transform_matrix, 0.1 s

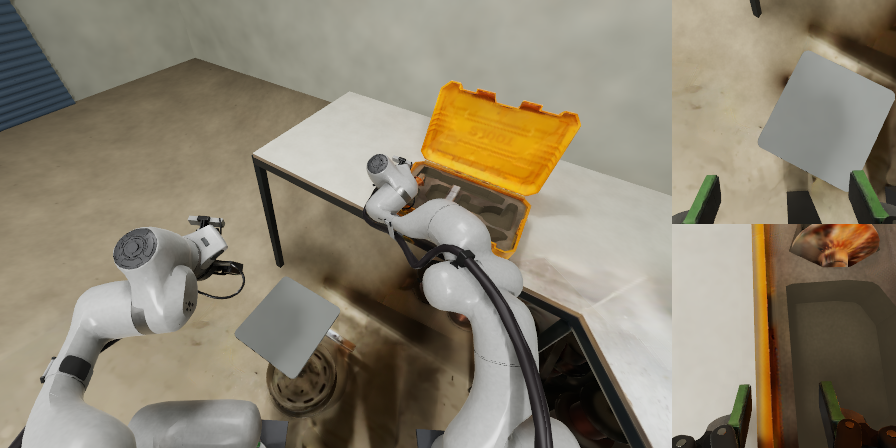R 852 -175 1104, 49 -33 -80, -53 -85 2, 52. L 351 358 1254, 47 -1 -88, -1 -100 1, 91. Camera -82 38 1938, 67 2 -74, 5 -100 2
right matrix: 0.688 -0.531 0.494 0.852 -0.417 -0.847 -0.330 -0.175 0.593 0.021 -0.805 1.104; gripper: 0.052
left matrix: 0.884 -0.013 0.467 0.351 -0.009 -1.000 -0.011 0.358 0.467 0.006 -0.884 1.254; gripper: 0.091

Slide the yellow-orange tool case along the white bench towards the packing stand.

right matrix: 0.683 -0.517 0.515 0.859 -0.412 -0.856 -0.312 -0.174 0.603 0.001 -0.798 1.102; gripper: 0.053
